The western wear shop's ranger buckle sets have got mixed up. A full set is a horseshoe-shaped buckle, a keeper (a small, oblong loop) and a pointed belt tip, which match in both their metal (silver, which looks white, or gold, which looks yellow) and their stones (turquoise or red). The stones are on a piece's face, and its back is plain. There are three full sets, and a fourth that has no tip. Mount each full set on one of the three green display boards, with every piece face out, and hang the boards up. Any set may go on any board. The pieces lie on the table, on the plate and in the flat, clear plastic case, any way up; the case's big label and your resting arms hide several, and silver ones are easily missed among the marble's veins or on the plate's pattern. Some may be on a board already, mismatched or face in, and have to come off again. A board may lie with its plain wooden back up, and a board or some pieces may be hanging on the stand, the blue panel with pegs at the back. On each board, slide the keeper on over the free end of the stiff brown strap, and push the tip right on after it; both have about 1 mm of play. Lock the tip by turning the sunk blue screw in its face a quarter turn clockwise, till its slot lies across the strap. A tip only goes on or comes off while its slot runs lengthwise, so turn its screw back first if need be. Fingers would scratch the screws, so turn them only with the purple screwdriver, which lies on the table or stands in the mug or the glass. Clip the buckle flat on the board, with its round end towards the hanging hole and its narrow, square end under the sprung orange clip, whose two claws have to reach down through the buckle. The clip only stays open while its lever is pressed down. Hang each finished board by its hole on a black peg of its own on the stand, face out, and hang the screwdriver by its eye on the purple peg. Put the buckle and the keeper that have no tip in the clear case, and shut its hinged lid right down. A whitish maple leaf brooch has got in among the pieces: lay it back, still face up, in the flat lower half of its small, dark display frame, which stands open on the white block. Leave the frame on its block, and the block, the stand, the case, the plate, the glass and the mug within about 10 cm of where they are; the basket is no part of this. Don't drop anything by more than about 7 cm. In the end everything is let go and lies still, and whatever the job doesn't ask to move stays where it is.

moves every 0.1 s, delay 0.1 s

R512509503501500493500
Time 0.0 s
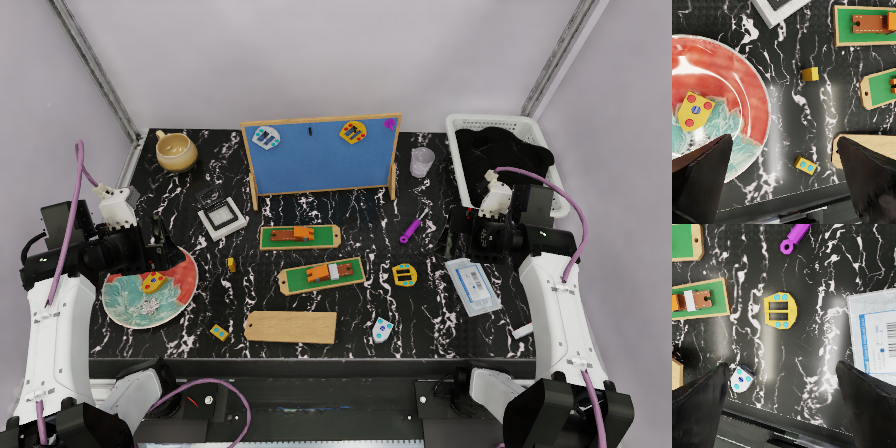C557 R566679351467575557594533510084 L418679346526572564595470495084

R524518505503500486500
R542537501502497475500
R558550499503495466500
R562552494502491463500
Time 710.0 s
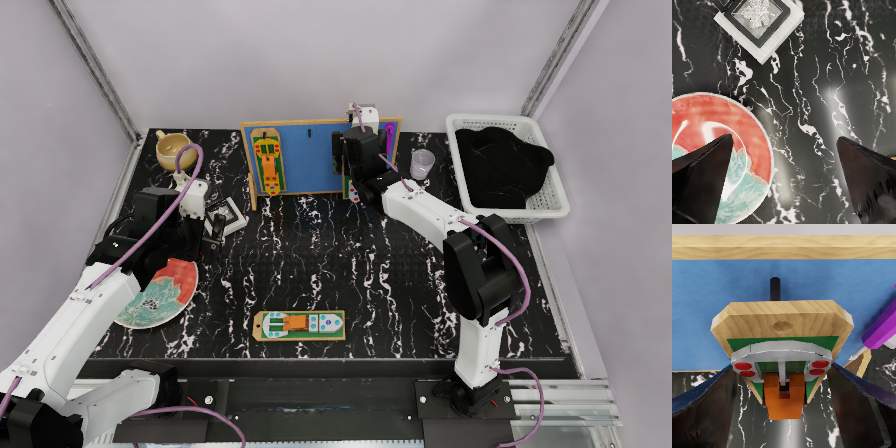C557 R519676416495539592600496507068 L433683356511573568597507477084

hold
R498501500
R499502500
R499502500
R499502500
R498502499
R498501499
R498502500
R499502500
R501502501
R502502502
R502502504
R501502505
R501502506
R501503508
R502504509
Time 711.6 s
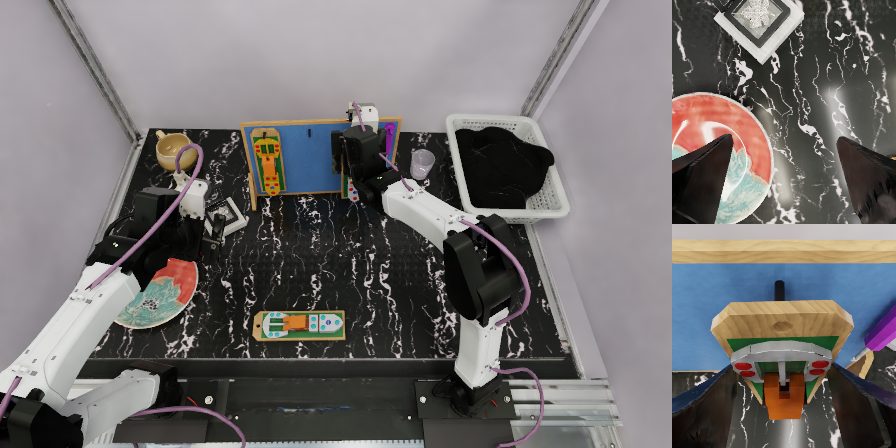C557 R518675416493538592600497508068 L433683356511573568597507477084

R503507510
R504511510
R505513510498502498490
R505514510498502498490
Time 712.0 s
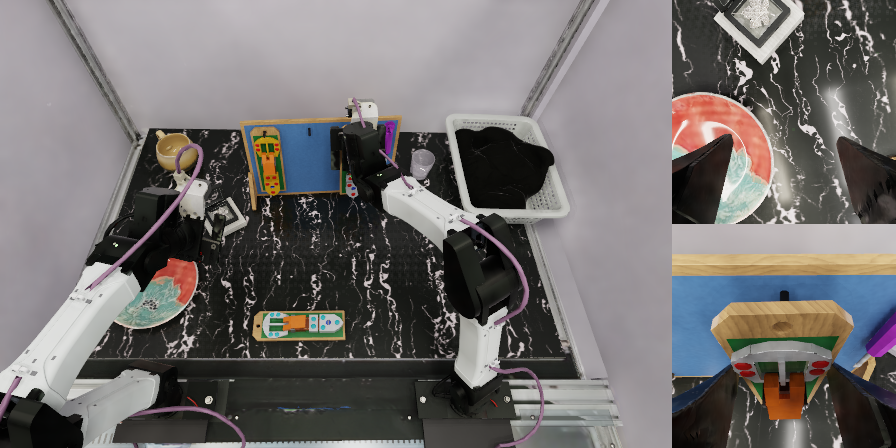C557 R517673417493537593600498509068 L433683356511573568597507477084

R505514509498502497490
R505515509497501497490
R504516508497501497490
R504516507497501497490
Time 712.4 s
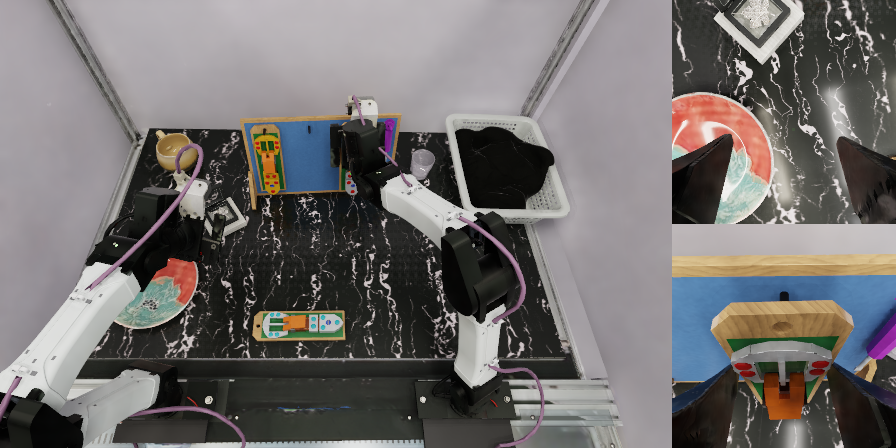C557 R517673419493536593600499508068 L433683356511573568597507477084

R505517506497501497490
R505517504496501497490
R505517504496501497490
R505517504496501497490
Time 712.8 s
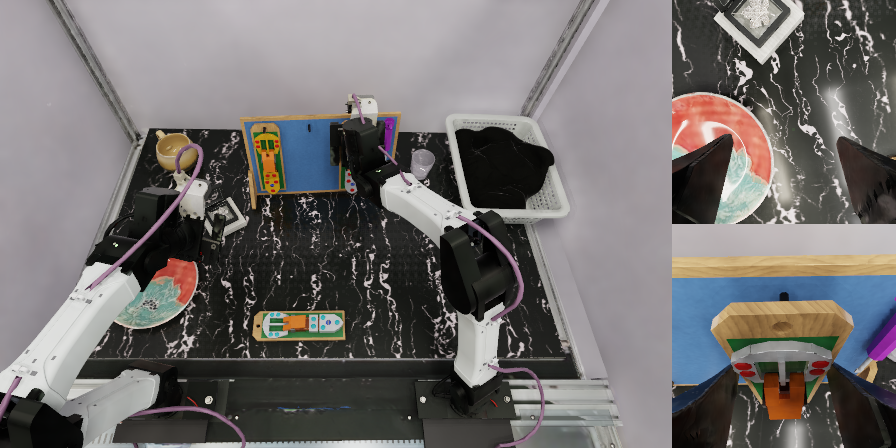C557 R517673420493536593600499508068 L433683356511573568597507477084

R505517503496501497490
R505517502496500497490
R505518500496500497490
R505516499496500497490
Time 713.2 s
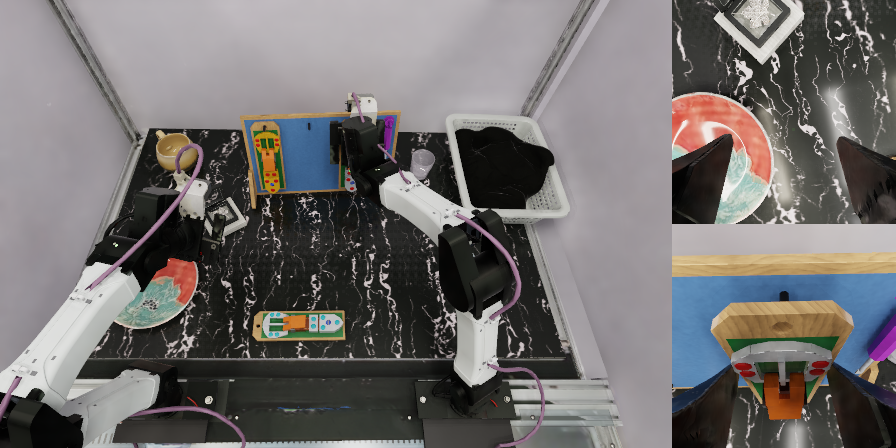C557 R517673421493536593600499508068 L433683356511573568597507477084

R504513499497500498490
R504509498498500498490
R503507497
R502502498
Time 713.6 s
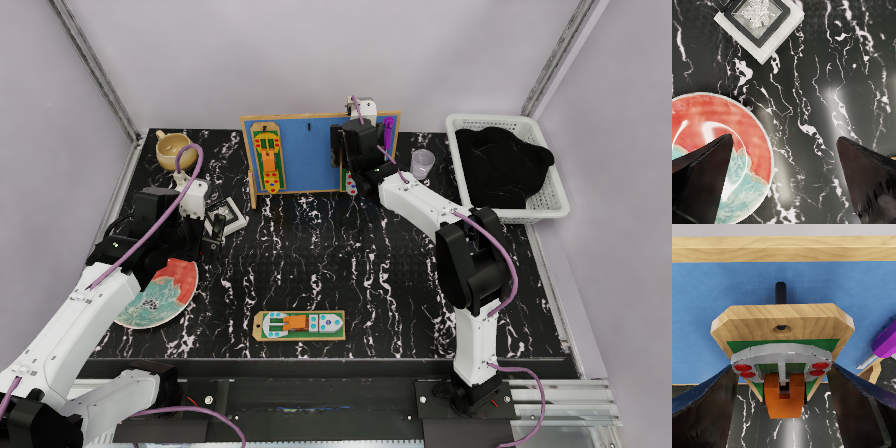C557 R517678421494540592600497508068 L433683356511573568597507477084

R501492499
R501492499
R501493499
R501493499
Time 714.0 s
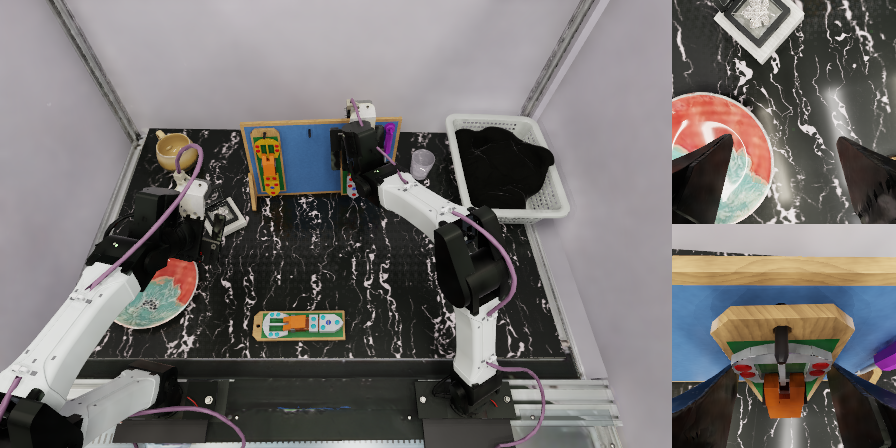C557 R518679421493540591600497509068 L433683356511573568597507477084

R501493499
R501493498
R501493498
R501493498
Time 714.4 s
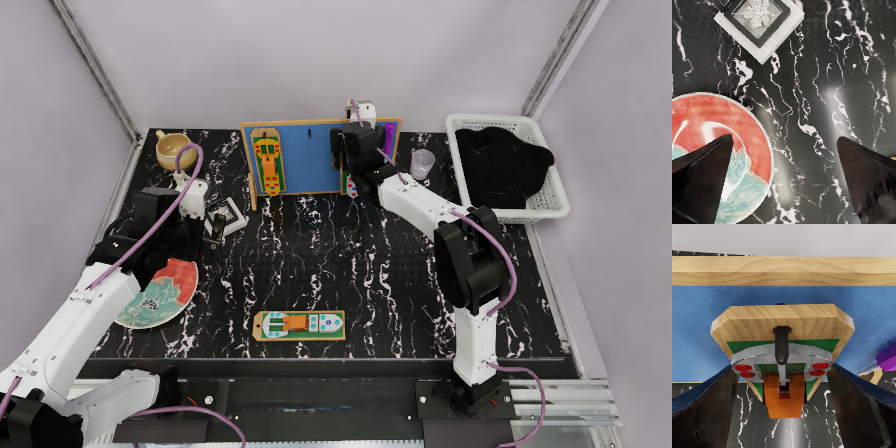C557 R518679421493540592600497509068 L433683356511573568597507477084

R501494499
R501494499
R501494499
R501494499
R501494499
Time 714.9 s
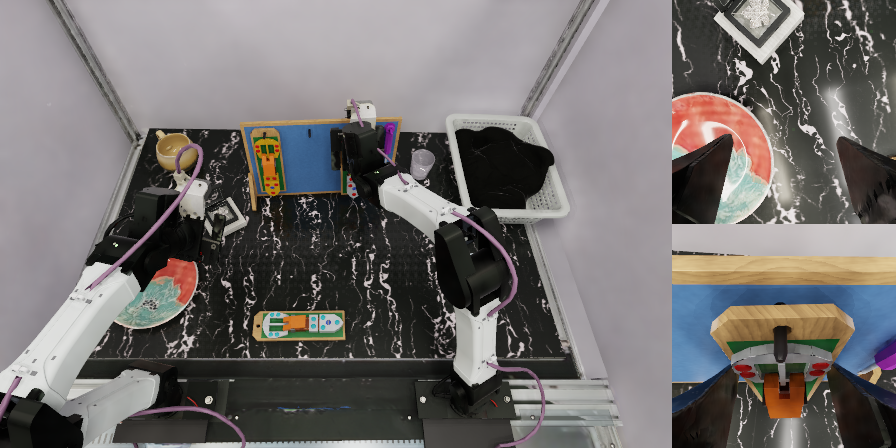C557 R518679421493540592600497509068 L433683356511573568597507477084

R501495500
R500495501
R501495501
R501496501
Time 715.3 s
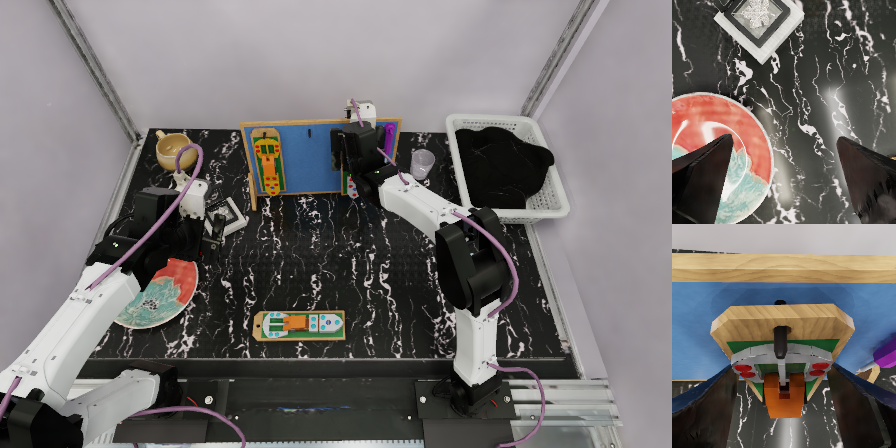C557 R518679421494540591600496509068 L433683356511573568597507477084

R499496499
R498496497
R498498491500500500490
R499500487499499500490
R498499488497499500490
R497498491496499501490
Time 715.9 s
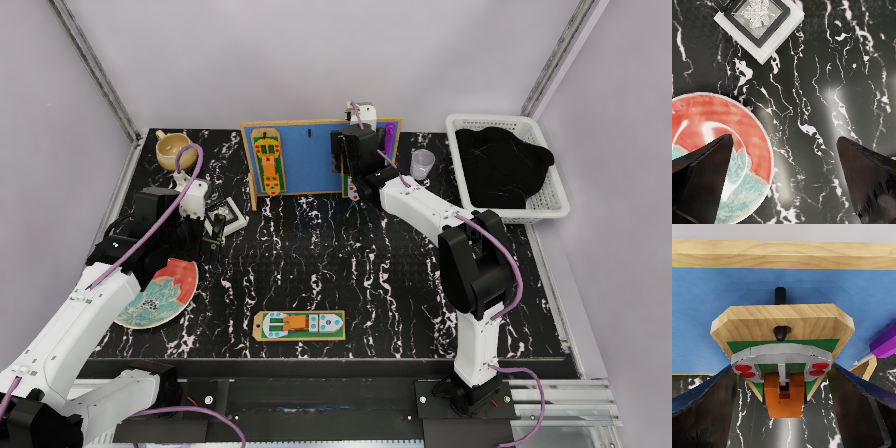C557 R518678418494541591599495509068 L433683356511573568597507477084

R497495497497500503490
R497493501498500504490
R496493503499500504490
R495494505500500504490
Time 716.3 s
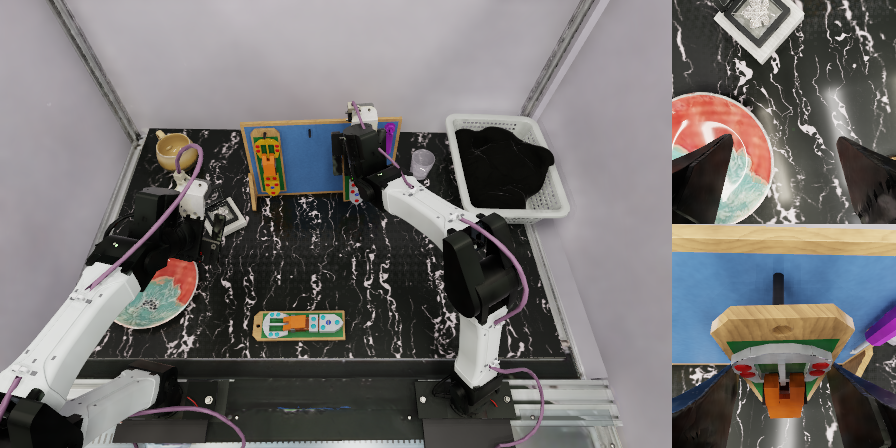C557 R519677415494543590599495509068 L433683356511573568597507477084

R495494506501500503490
R495494506501500503490
R495494506501500503490
R495494506501500503490
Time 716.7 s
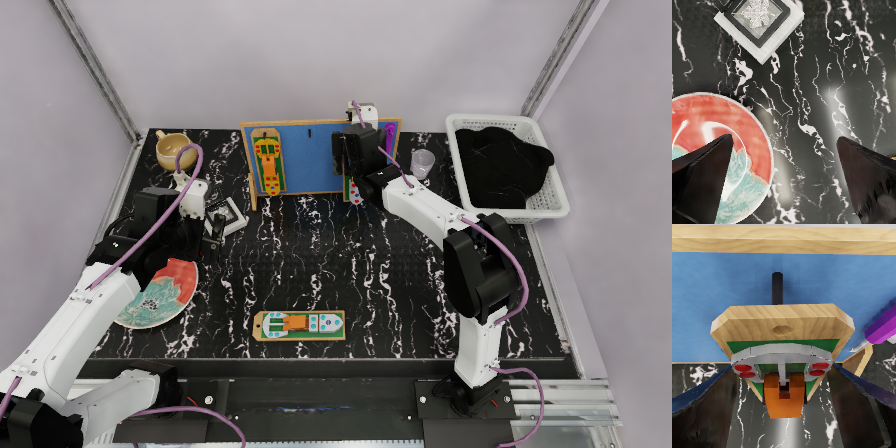C557 R519677415494544590600496509068 L433683356511573568597507477084

R495495506501500503490
R495495507502500503490
R496498506502499503490
R497505504
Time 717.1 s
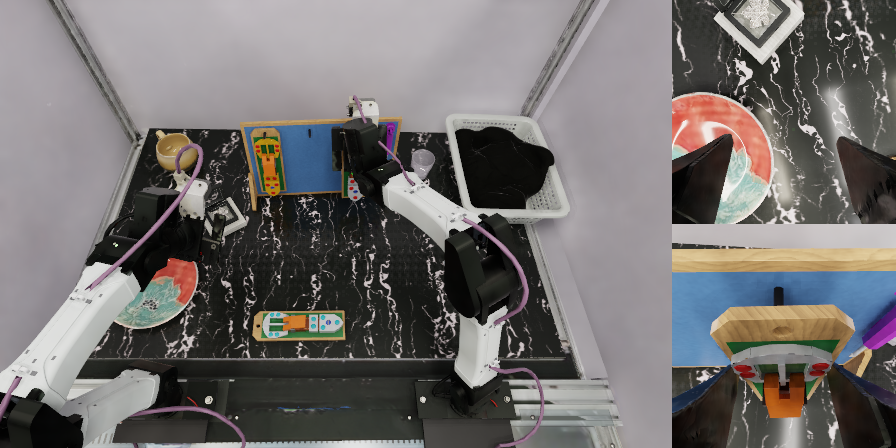C557 R518674416494543590600498508068 L433683356511573568597507477084

R498508502
R498509502
R498509502
R498510501
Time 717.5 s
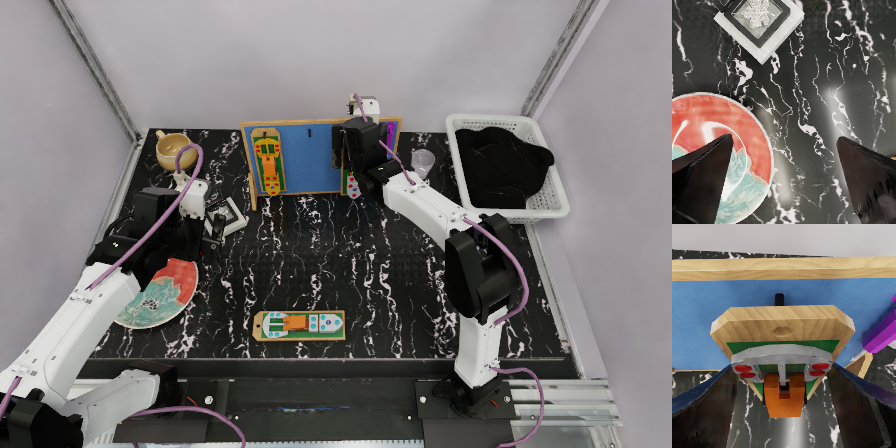C557 R518673417493542591600499508068 L433683356511573568597507477084

R499511500
R499512499
R499512497497499498490
R499512496497499498490
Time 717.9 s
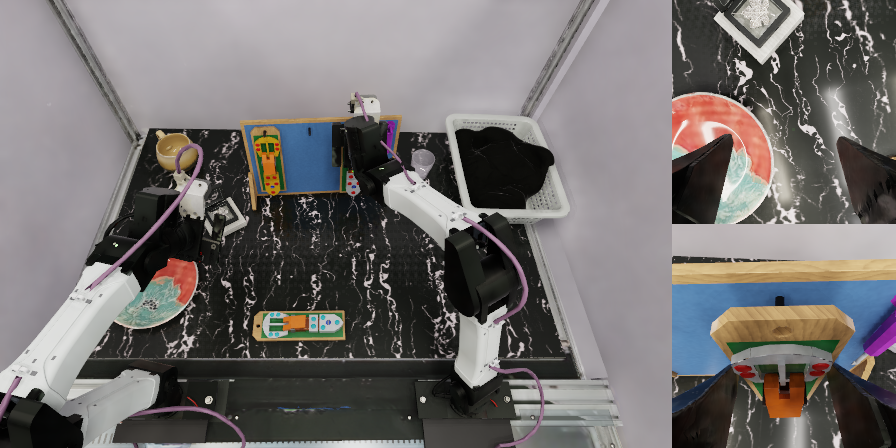C557 R518672418493540591600500508068 L433683356511573568597507477084

R500512496497499498490
R500512496496499498490
R500511496496500497490
R501510496496500497490
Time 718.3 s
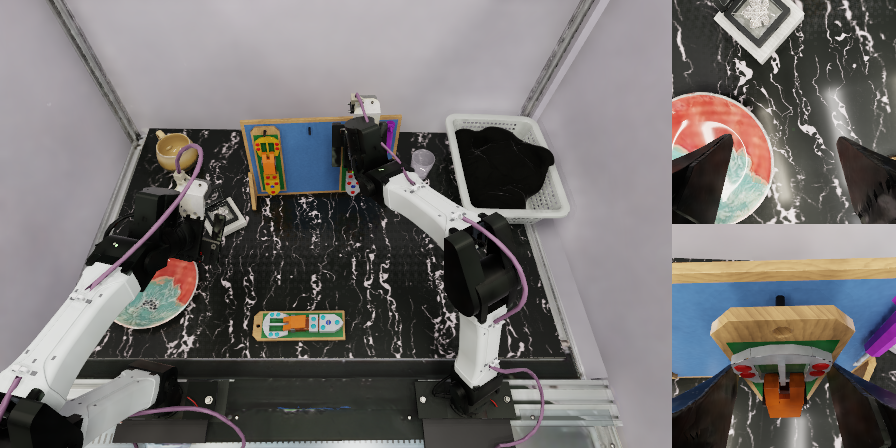C557 R518673418492539592600500508068 L433683356511573568597507477084

R501510496496500497490
R500508495496500498490
R500506496497500498490
R500503497
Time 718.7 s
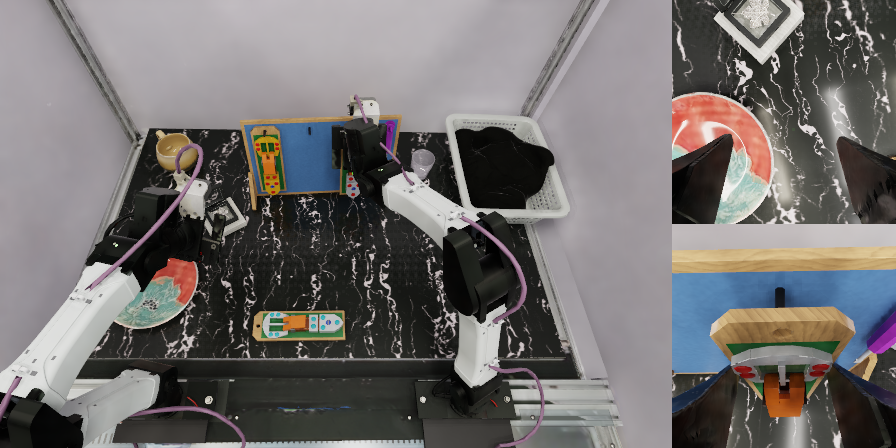C557 R518675418493542591600499508068 L433683356511573568597507477084

hold
hold
R500498501
R500498501
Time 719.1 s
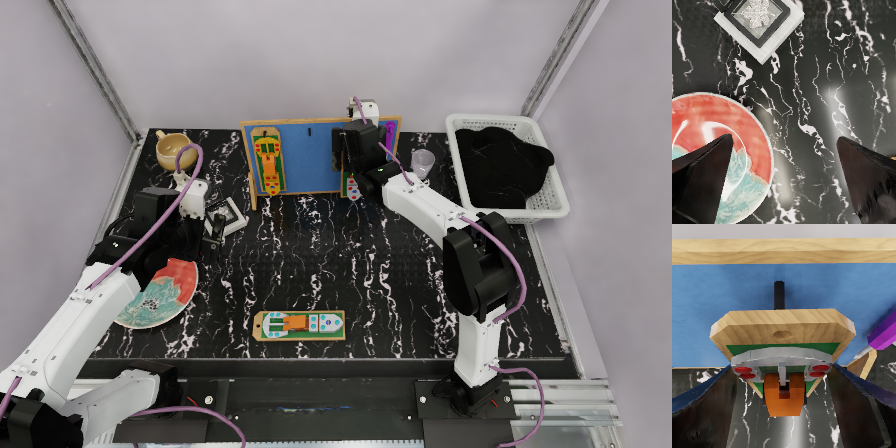C557 R518676417493543590600499508068 L433683356511573568597507477084

R500497501
R500497502
R500498502
R500499504
R500499505
R500498507
R500495508
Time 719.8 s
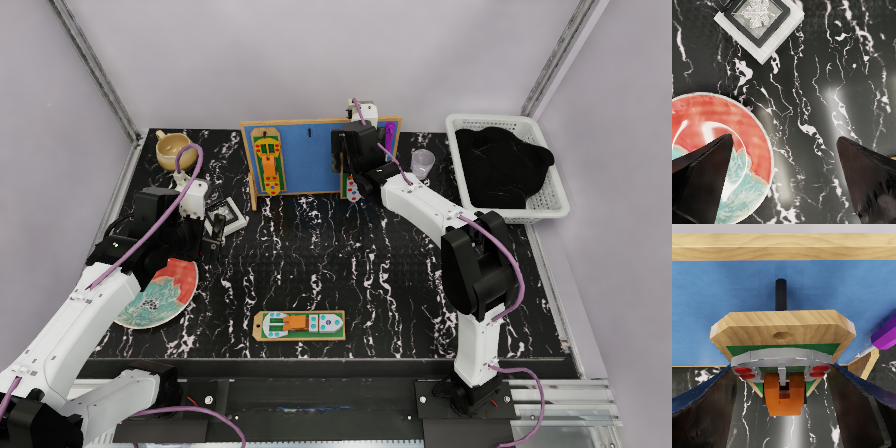C557 R518678417493544589600498509068 L433683356511573568597507477084

R501491507
R501491507
R501491507
R501491507
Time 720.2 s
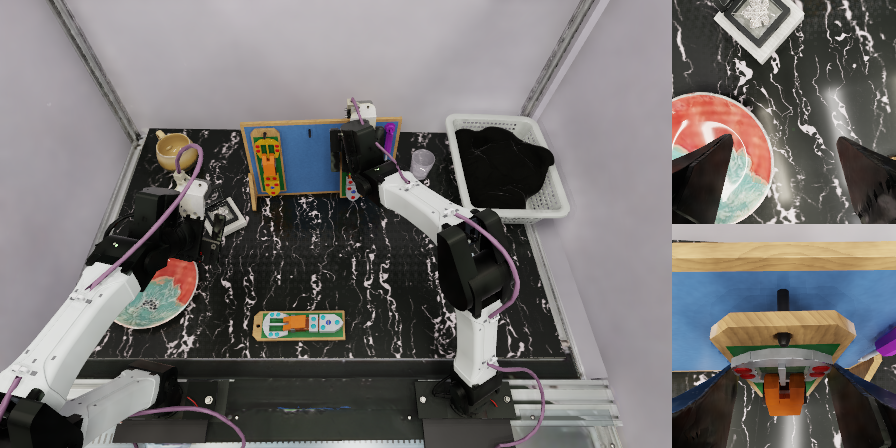C557 R517679419494544589600498508068 L433683356511573568597507477084

R501491506
R501491506
R501491505
R501491505
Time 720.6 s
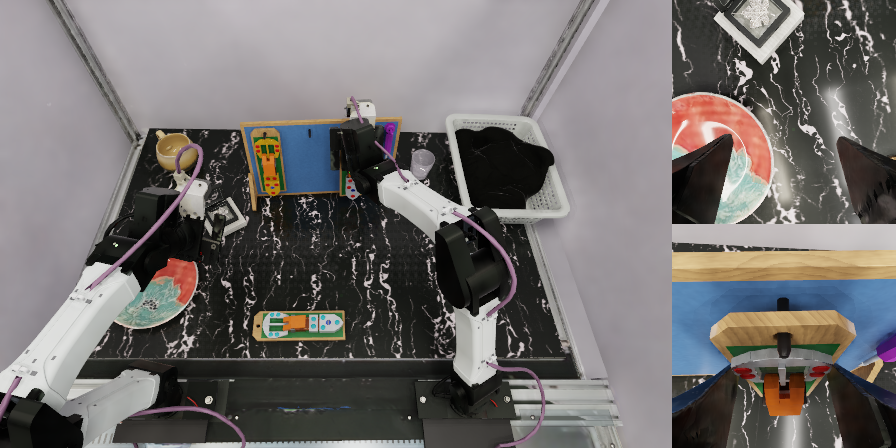C557 R517679420494544590600498507068 L433683356511573568597507477084

R501490504
R501490503
R501490503
R501490502
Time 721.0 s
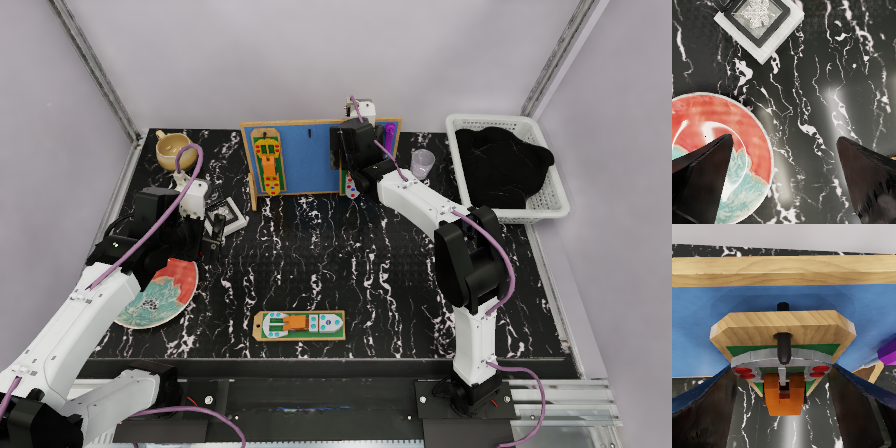C557 R517679420494544590600498507068 L433683356511573568597507477084

R501490502
R501490502
R501490502
R500491502
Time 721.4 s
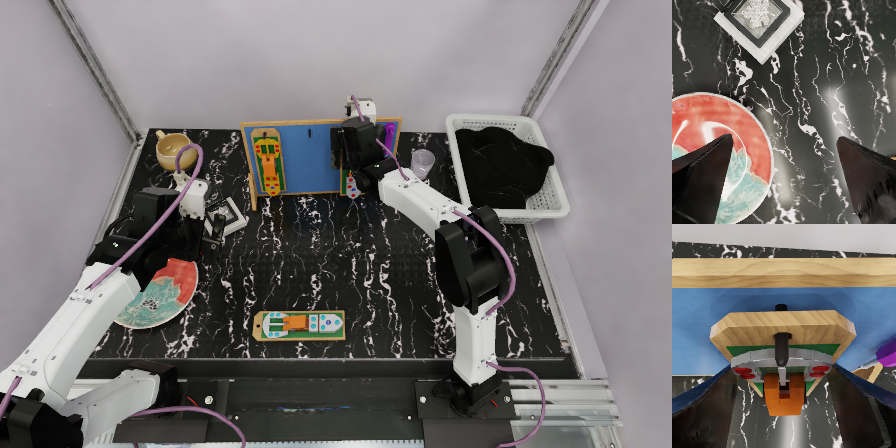C557 R518679421493545589600498509068 L433683356511573568597507477084

R500491501
R500492501
R500492501
R500492501
R500493501
R500493501
R500493501
R500493501
R500493501
R500493501
R500493501
R500493501
R500494501
R500494501
R500493501
R500494501
R500494501
R499494499
R498495496501499501490
R499497491500499500490
R500499486499499499490
R500498484498500499490
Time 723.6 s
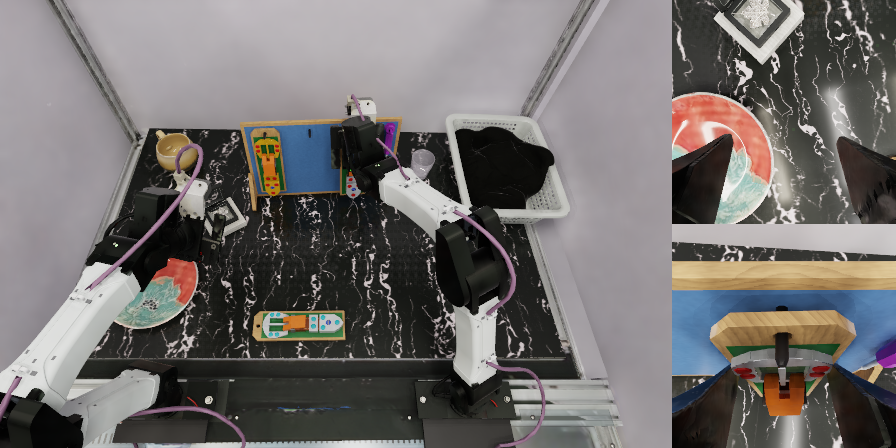C557 R517679420493545589600498509068 L433683356511573568597507477084

R499498484496500499490
R499495489497501500490
R499492493
R499493495
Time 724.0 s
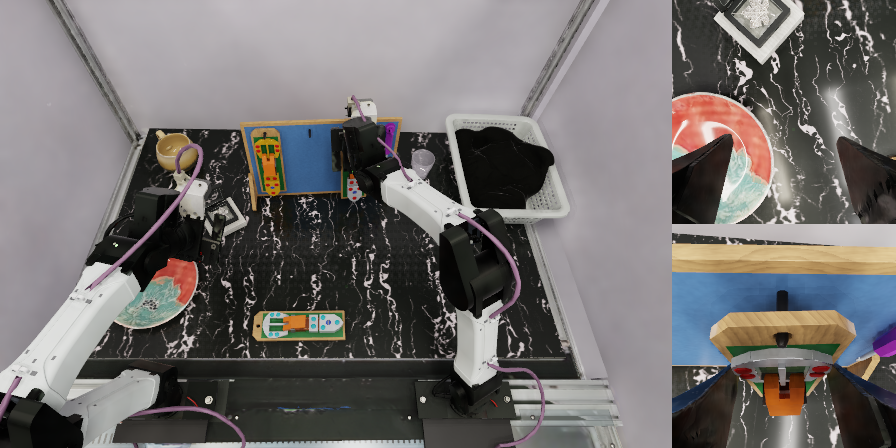C557 R518678418492547588599497510068 L433683356511573568597507477084

R498493496
R498493497
R497493498
R498493498
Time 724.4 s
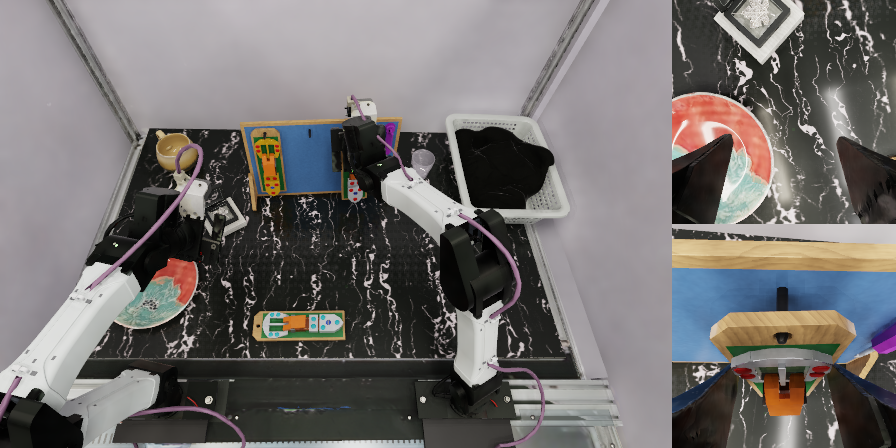C557 R518678417492548587599497510068 L433683356511573568597507477084

R498493498
R499493499
R499494499
R500494500
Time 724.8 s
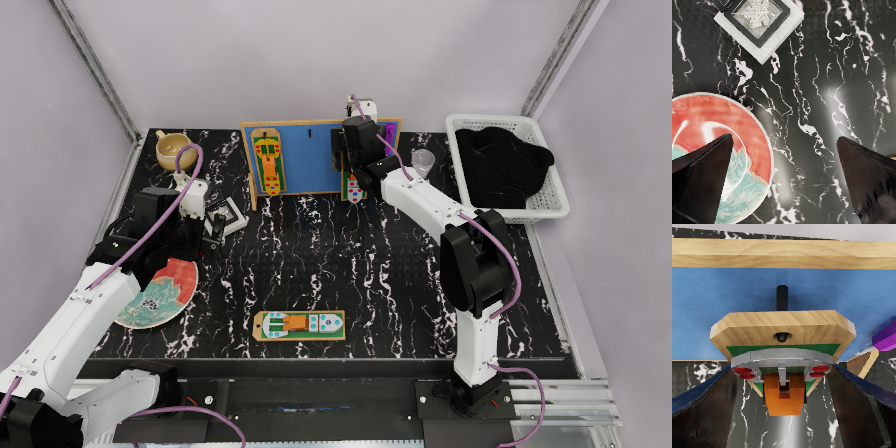C557 R518678417493549587599497510068 L433683356511573568597507477084

R500494500
R500494501
R500494501
R500494501
